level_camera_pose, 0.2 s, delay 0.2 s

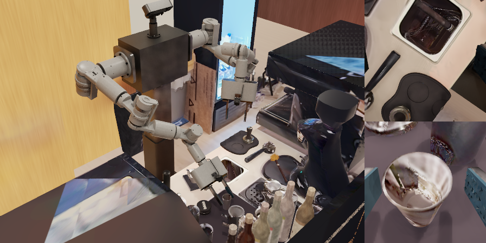R 194 1219 1179, 54 57 -62, -75 -1 -66, 61. L 255 995 1488, -5 97 -24, -97 0 23, 78. Base. Camera 1282, 0 56 83, 100 0 0
R548805545554557438425499434061 L564749622495597476403500523078 B500500500

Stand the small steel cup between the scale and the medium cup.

R550805546555558440426501433000
